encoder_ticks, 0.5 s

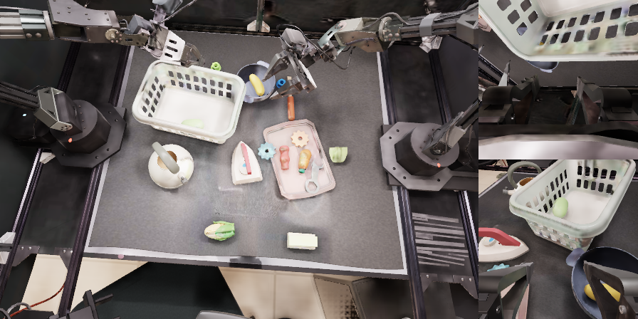R joints -37 11 30 -103 -50 71, 132 -36 117, -36 75 -55, 93 36 -11, 57. L joints 26 -27 48 0 25 -36, 162 164 176, 28 -60 -75, 55 74 -38, 43. Camera -314 29 772, 34 1 -94, 6 -100 2
1624,2170,2391,872,1483,2858,57,2349,1744,2600,2051,2334,1643,43

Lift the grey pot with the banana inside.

1534,2362,2083,654,1222,2841,57,2338,1849,2396,2144,2543,1422,43
